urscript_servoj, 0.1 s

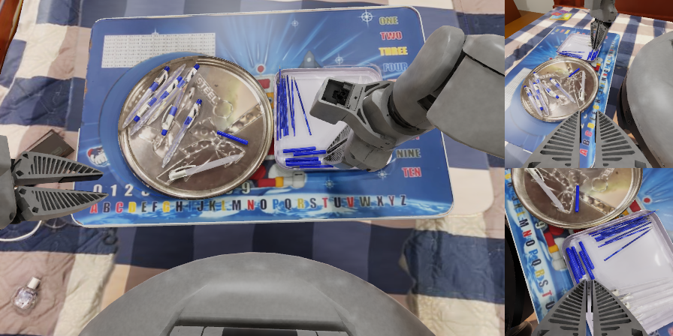R joints 4 -39 -76 -89 19 -58 43, 519 -116 20, 8 22 -97, 94 -33 1, 8. L joints 64 66 -1 -108 -21 23 -62, 424 241 132, 21 -61 -77, -94 -34 0, 25. Camera 268 0 729, 30 3 -95, 3 -100 -2
servoj([0.0666, -0.6840, -1.3303, -1.5512, 0.3401, -1.0084, 0.7560]) # right
rq_move(239) # right
servoj([1.1168, 1.1480, -0.0243, -1.8818, -0.3673, 0.3977, -1.0737]) # left
rq_move(202) # left

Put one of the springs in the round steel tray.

servoj([0.0652, -0.6880, -1.3300, -1.5580, 0.3418, -1.0135, 0.7549]) # right
rq_move(237) # right
rq_move(199) # left
